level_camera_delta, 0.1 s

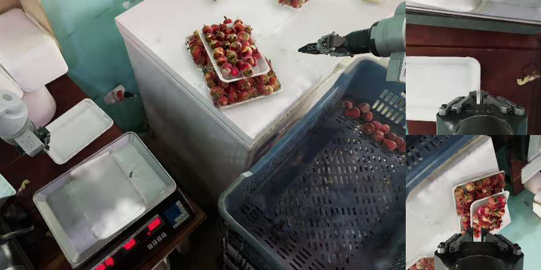R 245 608 555, -58 68 45, -81 -52 -27, 13. L -479 898 423, -10 98 16, -69 5 -72, 8. Camera 979, 0 88 47, 100 0 0

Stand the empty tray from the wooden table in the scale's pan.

R500500500500500500501 L510470503501500499497
